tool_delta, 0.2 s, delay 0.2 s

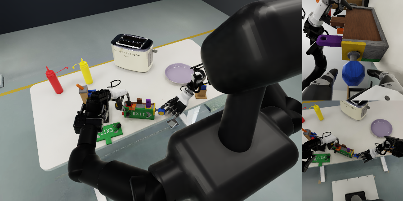R 52 752 583, -91 3 -42, 0 100 8, 49, tips -21 109 187, -20 176 203, -34 117 152, -55 123 145, -76 129 139. L -124 739 607, 46 88 -10, 22 0 98, 46, tips 20 124 171, 22 203 183, 30 145 130, 52 150 125, 74 154 119. Camera 811, 0 75 66, 100 0 0

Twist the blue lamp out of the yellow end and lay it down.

R499501501500500501462t500505499i499494501 L500500500500500500454t500500500i500500500
